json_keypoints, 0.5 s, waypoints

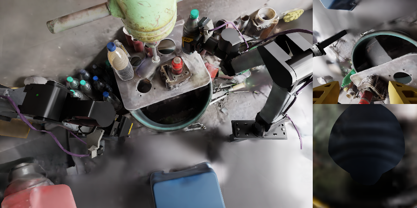R 388 -78 149, 64 77 -7, 77 -64 2, 68. L -23 158 242, -2 -42 -91, 35 85 -40, 50. Camera -126 -9 812, 29 10 -95, 2 -100 -9
{"right": {"points": [310.8, -169.5, 157.0, 353.9, -49.5, 148.5, 421.6, -106.0, 150.0]}, "left": {"points": [-20.2, 208.6, 351.2, -10.6, 187.8, 228.4, -35.3, 128.9, 256.2]}}

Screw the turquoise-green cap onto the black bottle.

{"right": {"points": [316.9, -157.8, 137.7, 359.9, -39.5, 130.4, 421.2, -87.1, 132.0]}, "left": {"points": [-21.0, 208.3, 351.4, -10.5, 188.1, 228.4, -35.7, 128.6, 256.2]}}
